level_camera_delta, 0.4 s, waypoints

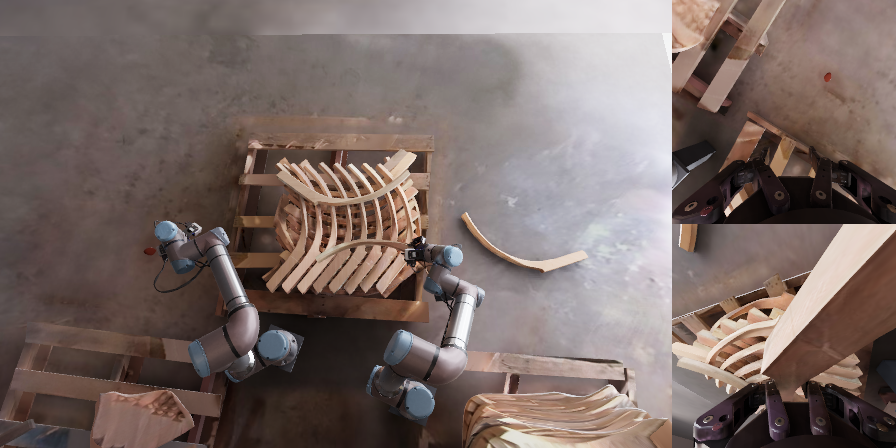R 255 1998 520, -49 82 31, -42 9 -90, 38. L -656 1911 491, 0 100 -1, -41 1 91, 65. Camera 2353, -2 95 31, 100 3 0

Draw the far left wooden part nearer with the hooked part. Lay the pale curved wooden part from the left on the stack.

R338525529495479510462 L500500500500500500499
